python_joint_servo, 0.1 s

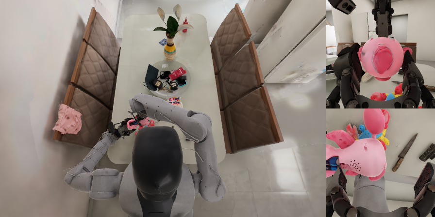R joints 46 -102 -33 -71 63 44 68, 381 80 254, 2 -4 -100, 32 -94 5, 120. L joints 81 -39 -56 -89 70 -40 69, 347 180 226, 31 -80 52, -93 -36 0, 67. Camera 44 -36 1237, 38 1 -93, 0 -100 -1
right.servo_j([0.800, -1.772, -0.578, -1.245, 1.091, 0.770, 1.184])
right.gripper.move(0.120)
left.servo_j([1.406, -0.689, -0.970, -1.551, 1.216, -0.693, 1.203])
left.gripper.move(0.067)

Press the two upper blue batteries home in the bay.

right.servo_j([0.785, -1.773, -0.572, -1.245, 1.101, 0.775, 1.168])
right.gripper.move(0.121)
left.gripper.move(0.027)
